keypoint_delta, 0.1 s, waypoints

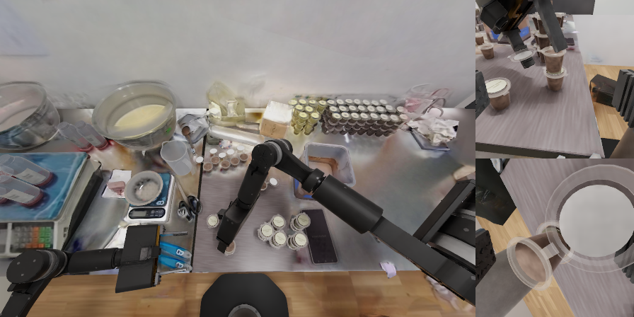R -20 566 74, -28 84 -47, 44 55 71, 79. L -146 542 37, 98 18 11, 12 0 -99, 80. Camera 631, 1 85 52, 100 -1 0

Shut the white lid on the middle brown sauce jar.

R490501509494489493495500496 L500501500500499499500499499
